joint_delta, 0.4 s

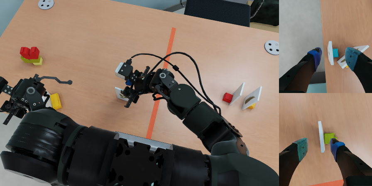R joints 37 7 -62 75 35 23 -47, 269 113 133, 10 64 -76, 98 -21 -5, 32. L joints 9 -6 -47 118 11 39 83, 120 428 195, 4 65 -76, 99 -10 -4, 34. Camera -9 -5 797, 38 9 -92, 23 -97 0

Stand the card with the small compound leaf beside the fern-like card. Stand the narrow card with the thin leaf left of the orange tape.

R502440469346443529617501 L475561463399436461329499
